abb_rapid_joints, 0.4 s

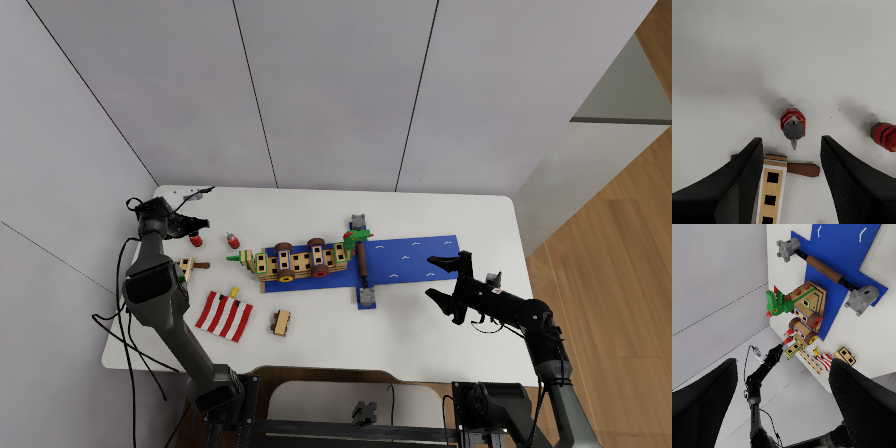R joints 0 51 -35 60 49 37, 233 -164 285, 56 66 -50, -64 -4 -76, 74. L joints 26 120 -88 -4 49 18, 428 486 100, 26 4 -97, 15 -99 0, 45. Camera -82 42 1089, 48 1 -88, 2 -100 0
T_ROB_R: MoveAbsJ [0.1,50.5,-35.0,59.8,49.2,37.1], vmax, fine, tool0;
T_ROB_R: g_MoveTo 74.1;
T_ROB_L: MoveAbsJ [26.3,120.5,-88.1,-3.6,49.0,18.1], vmax, fine, tool0;
T_ROB_L: g_MoveTo 45.4;

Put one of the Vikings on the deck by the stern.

T_ROB_R: g_MoveTo 74.4;
T_ROB_L: MoveAbsJ [25.8,124.6,-87.4,-4.0,44.2,18.6], vmax, fine, tool0;
T_ROB_L: g_MoveTo 46.6;
